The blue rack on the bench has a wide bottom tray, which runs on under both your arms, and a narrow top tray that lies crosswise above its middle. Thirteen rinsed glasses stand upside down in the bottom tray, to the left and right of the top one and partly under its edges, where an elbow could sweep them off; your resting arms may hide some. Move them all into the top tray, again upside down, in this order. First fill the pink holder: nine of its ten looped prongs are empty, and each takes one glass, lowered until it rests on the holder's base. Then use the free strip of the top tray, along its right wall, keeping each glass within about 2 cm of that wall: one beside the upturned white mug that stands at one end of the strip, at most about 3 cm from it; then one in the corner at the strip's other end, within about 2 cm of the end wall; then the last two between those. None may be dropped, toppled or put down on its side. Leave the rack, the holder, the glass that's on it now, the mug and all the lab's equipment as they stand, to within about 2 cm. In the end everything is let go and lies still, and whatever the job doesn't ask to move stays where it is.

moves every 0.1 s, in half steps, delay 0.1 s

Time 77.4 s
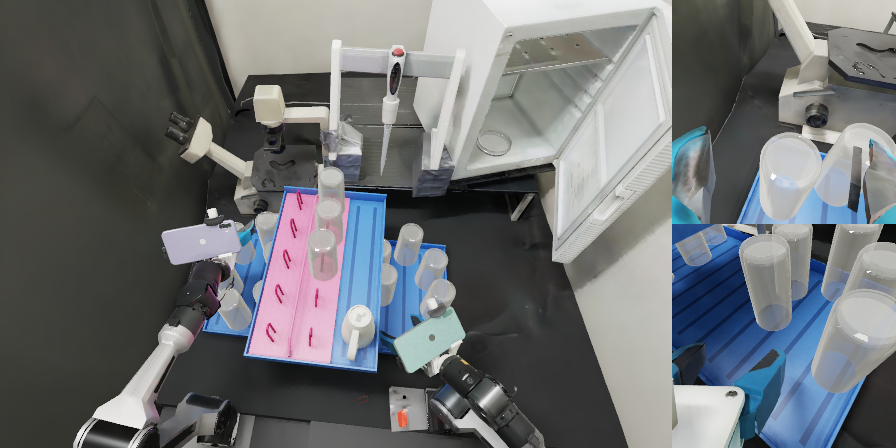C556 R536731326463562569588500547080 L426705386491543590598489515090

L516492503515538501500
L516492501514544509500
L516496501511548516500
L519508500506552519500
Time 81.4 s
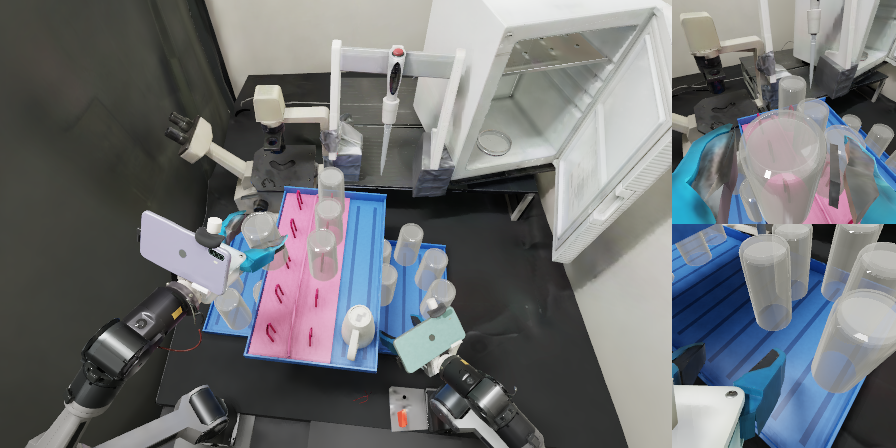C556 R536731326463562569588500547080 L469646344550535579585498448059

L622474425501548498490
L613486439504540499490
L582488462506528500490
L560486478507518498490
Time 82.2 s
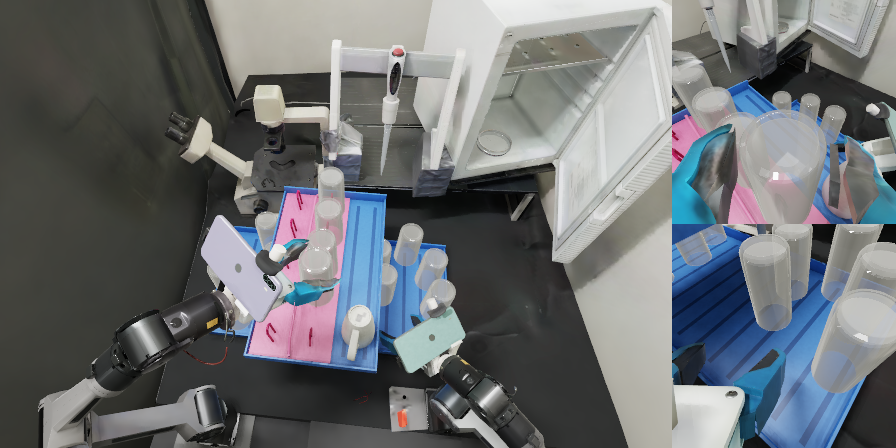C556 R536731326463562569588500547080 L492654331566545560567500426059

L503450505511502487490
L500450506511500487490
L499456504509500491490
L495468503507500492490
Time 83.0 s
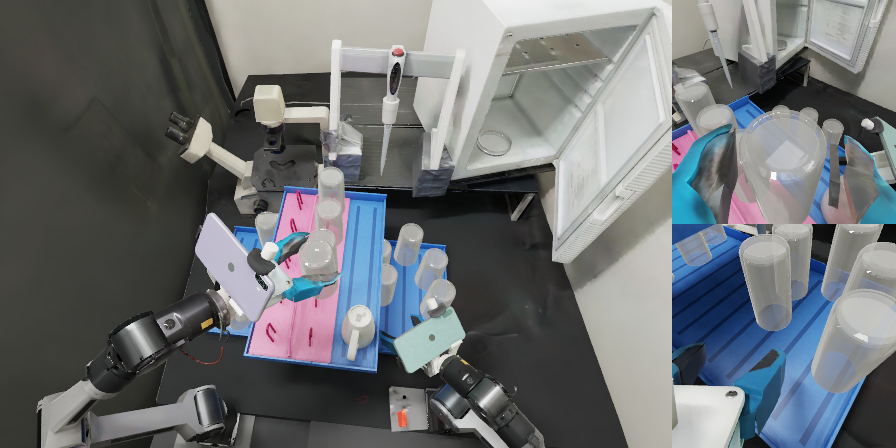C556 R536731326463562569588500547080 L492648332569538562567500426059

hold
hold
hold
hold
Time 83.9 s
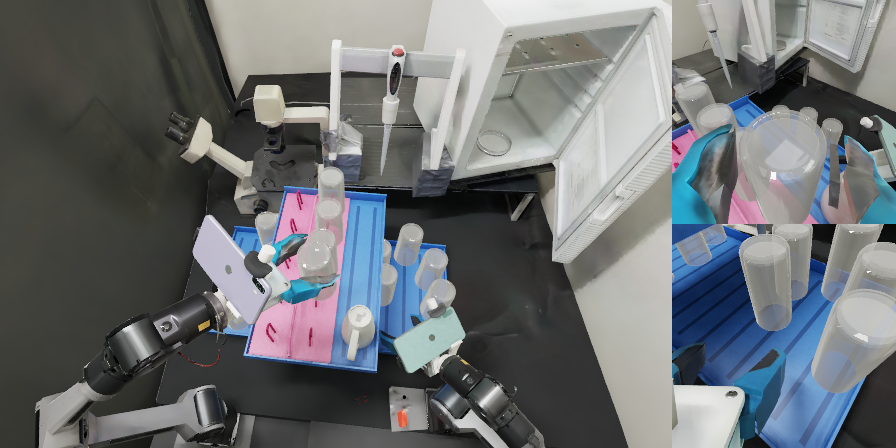C556 R536731326463562569588500547080 L491651331569539561566501425059

L506596496
L504588501
L503568503
L503552505
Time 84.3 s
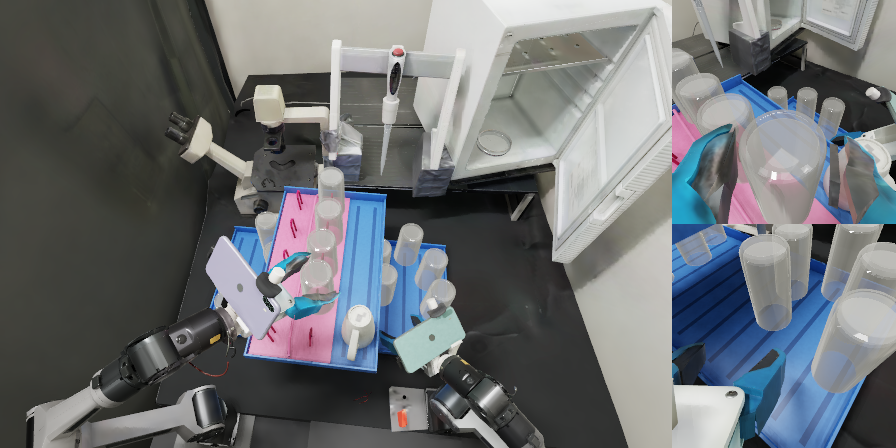C556 R536731326463562569588500547080 L492666329569542559565502424059

L503538505
L500532506500498500490
L500522506500498500515
L500514506500498500515
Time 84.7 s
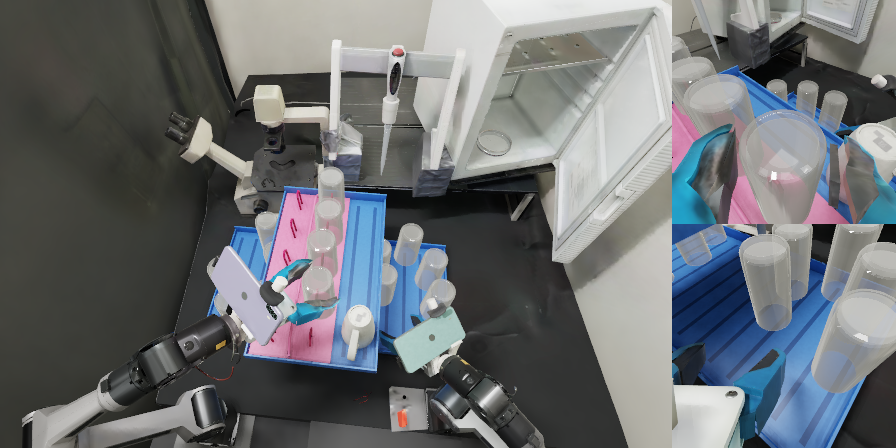C556 R536731326463562569588500547080 L492671329569541560565502424059

L498508506500498500513
L496520505497496503500
L494530504494496506500
L494530504494496506500
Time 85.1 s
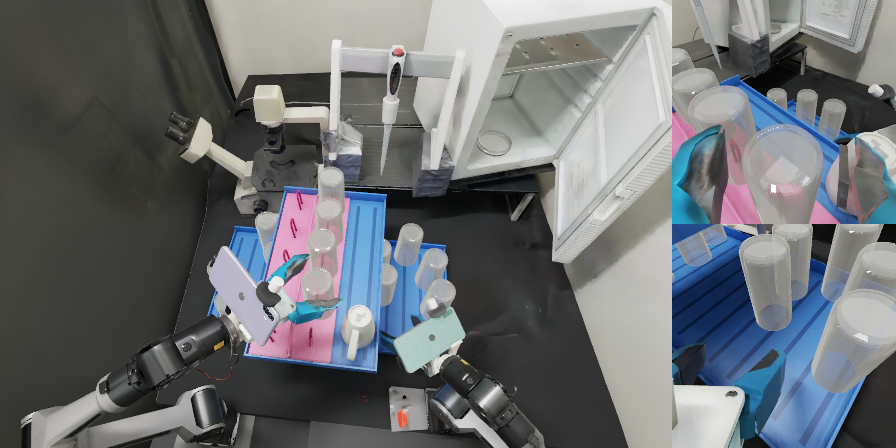C556 R536731326463562569588500547080 L492668330570537561565501424072

L496530501495498509500
L498526499496500507500
L498516499
L492500491
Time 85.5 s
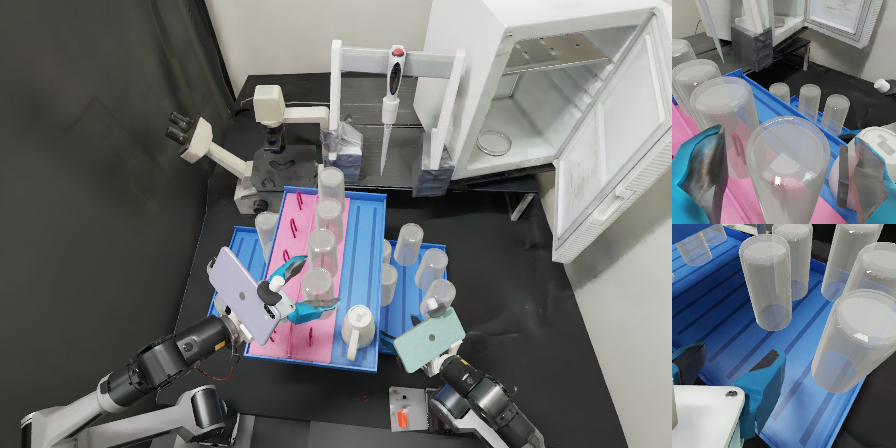C556 R536731326463562569588500547080 L491670330569540561566501425072

L485488482
L466476474500504500500
L452462467499504497500
L427460465497500495500
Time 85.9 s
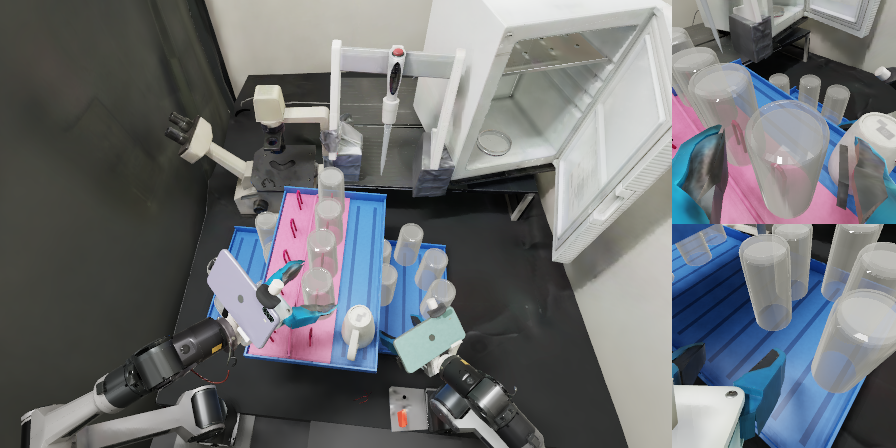C556 R536731326463562569588500547080 L487670327568542559565502424072

L410470468495496496500
L389494484492482499500
L377512497491472501500
L374532511491458503500
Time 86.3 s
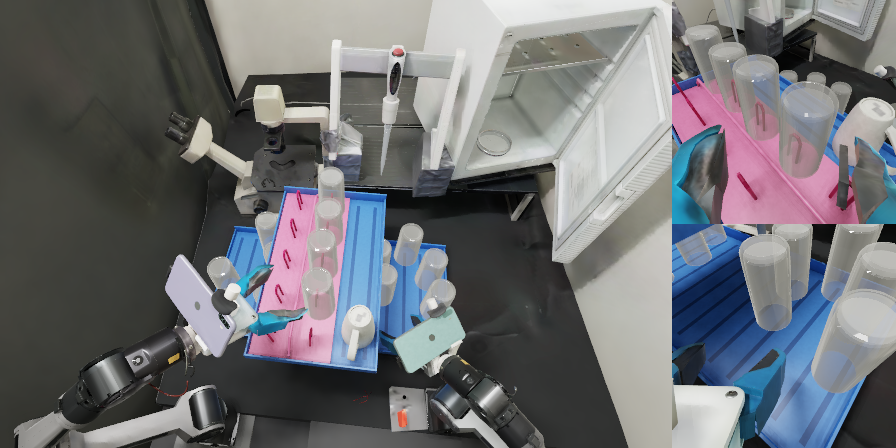C556 R536731326463562569588500547080 L470668325563544564572498430072

L377542514491450503500
L396552510492452504500
L407556507492454506500
L409564508493454508500
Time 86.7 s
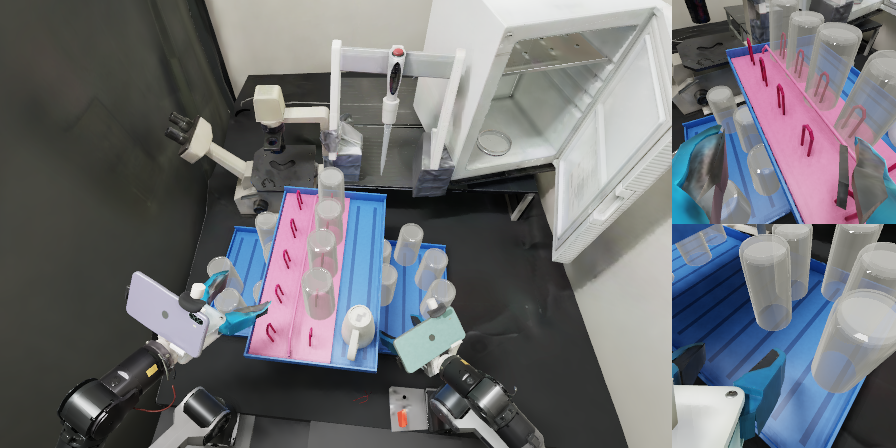C556 R536731326463562569588500547080 L449676328540549578590498456072

L408570505492454510500
L419576503494458511500
L430580502492464510500
L452584505493472508500
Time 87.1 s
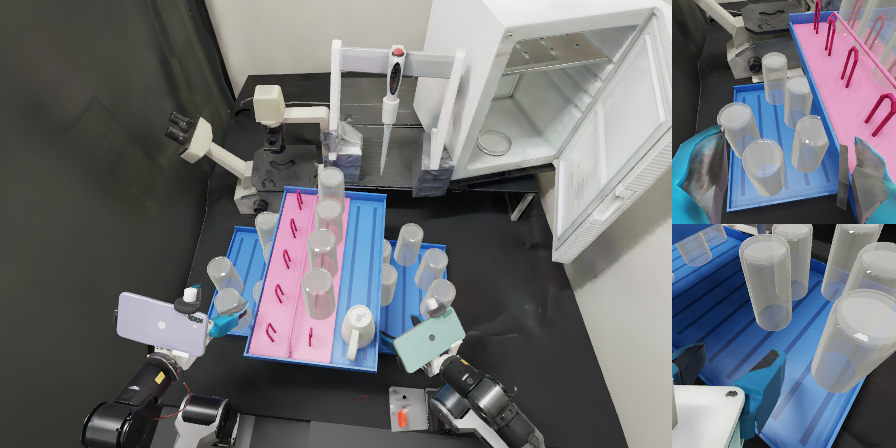C556 R536731326463562569588500547080 L434690328514555582598502482072

L468586508494478504500
L485566512497488501500
L497546516500494500500
L501516515
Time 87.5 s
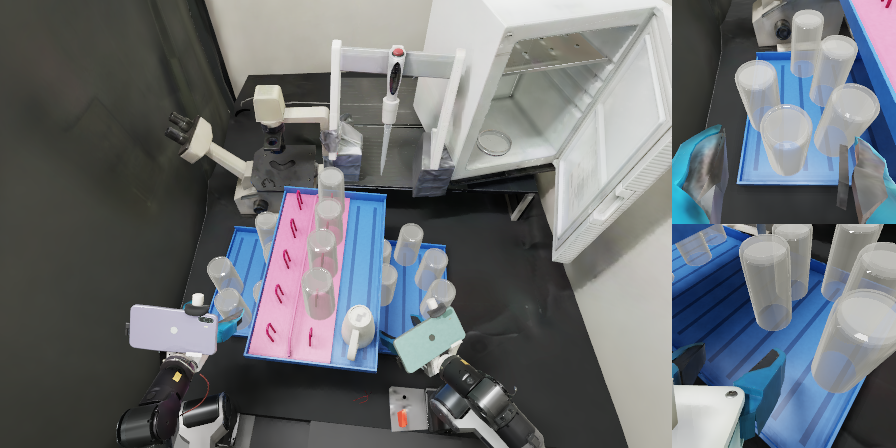C556 R536731326463562569588500547080 L430705328505561579600503492072

L502496513506500500500
L503486509508502501500
L504484508506502500500
L502488507
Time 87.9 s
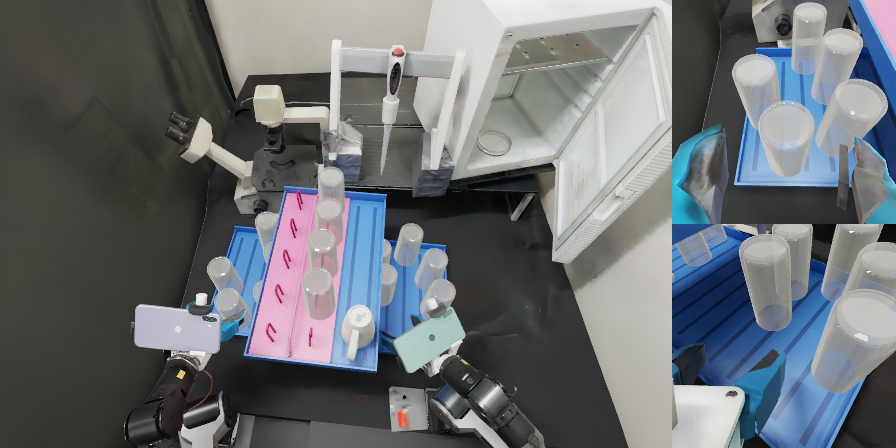C556 R536731326463562569588500547080 L430705329505560580600503492072

L501490504
L501490504
L501492503
L499494502
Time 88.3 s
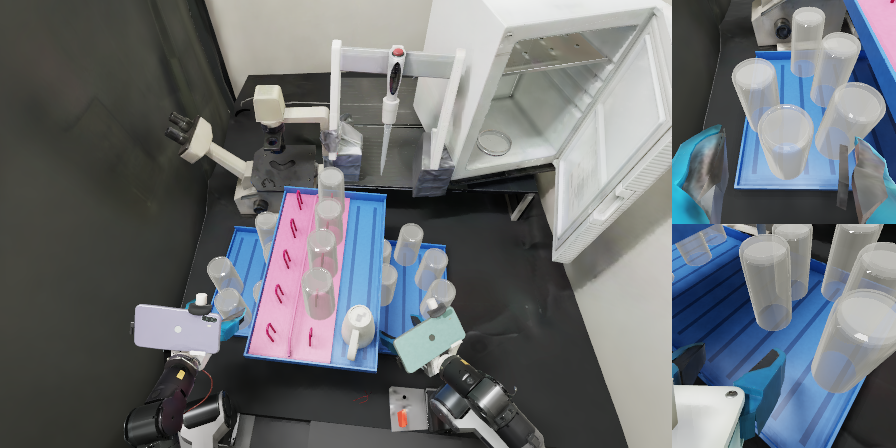C556 R536731326463562569588500547080 L430705330505559580600503492072

L499496502
L500496500
hold
hold
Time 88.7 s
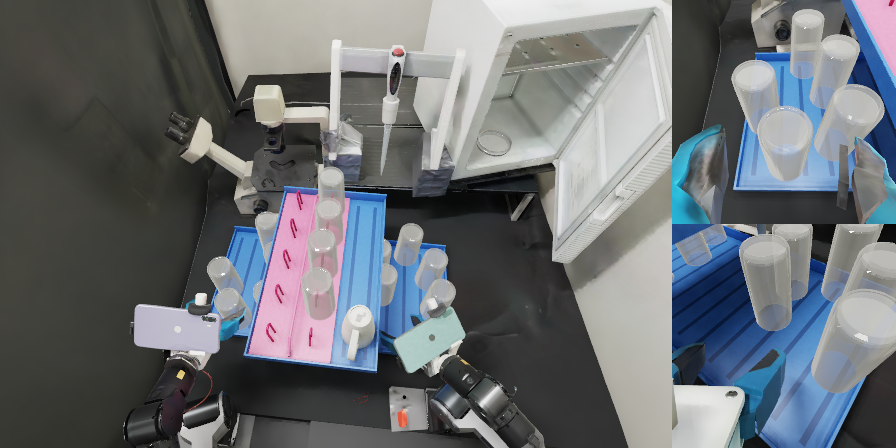C556 R536731326463562569588500547080 L431704330505559581600503492072

L499510504
L501522511
L503546522499502497500
L508566532497504495500
L509566537497506495500
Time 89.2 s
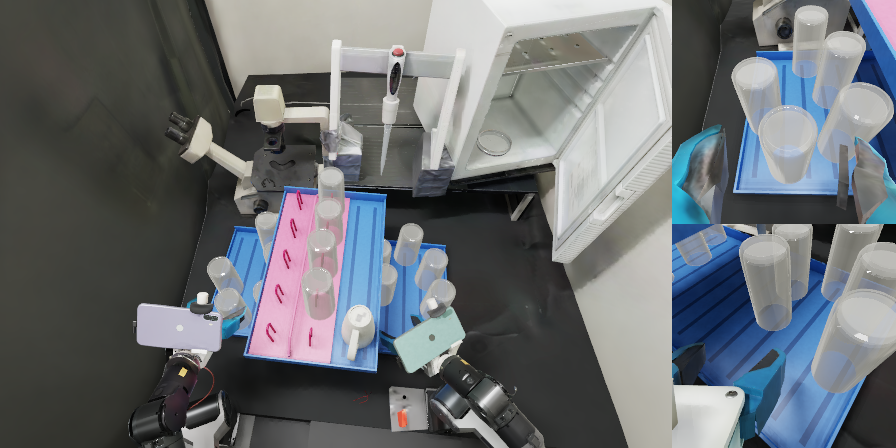C556 R536731326463562569588500547080 L430709333505559581600503492072

L509560537497508497500
L511544531499508497500
L511534525499508497500
L509522516499504497460
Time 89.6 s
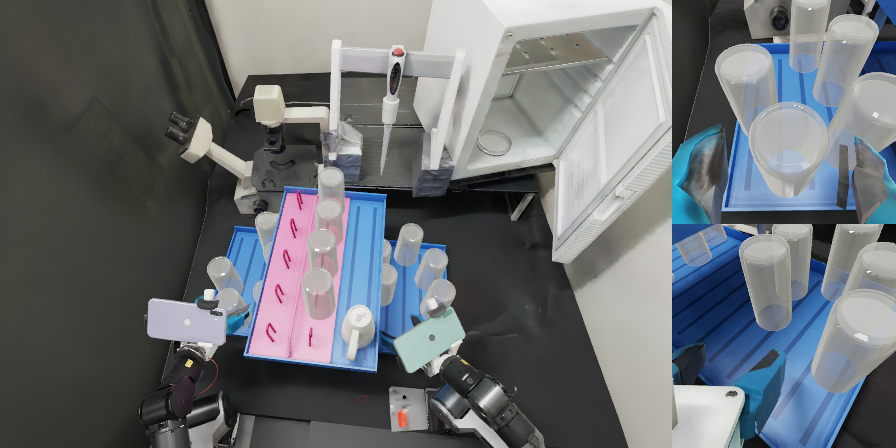C556 R536731326463562569588500547080 L431716338508559581599502489072

L508516507498504499460
L506512502496502499460
L504514499496500499460
L503514499497500497460
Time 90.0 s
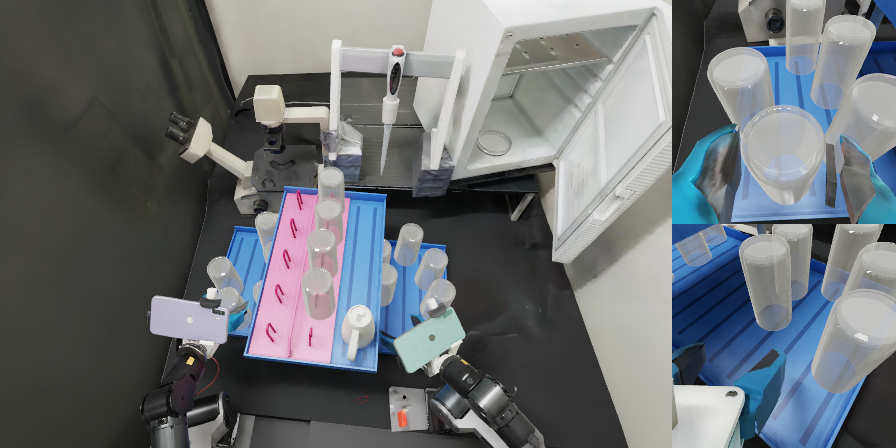C556 R536731326463562569588500547080 L431717339509558581599503487053

L503514499497500497460
L503514499
L503514497
L500478506501498496490
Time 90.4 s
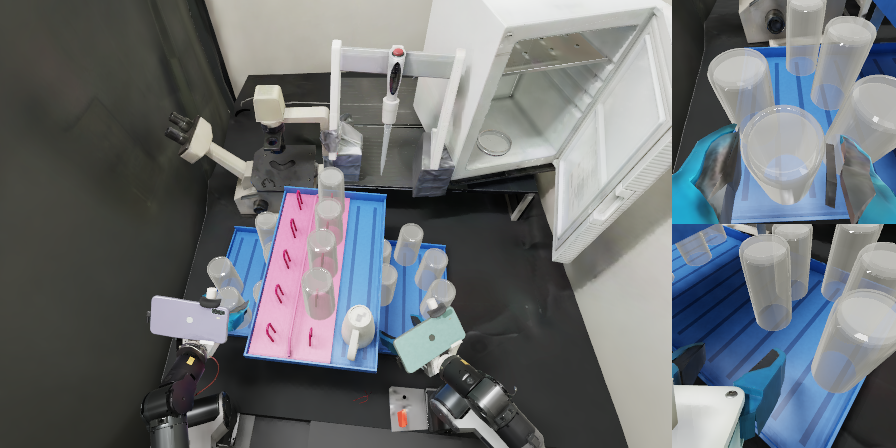C556 R536731326463562569588500547080 L431717339509557581599502487053

L498442512507498498490
L500416513507500498490
L500390513508500501490
L497358520508504503490
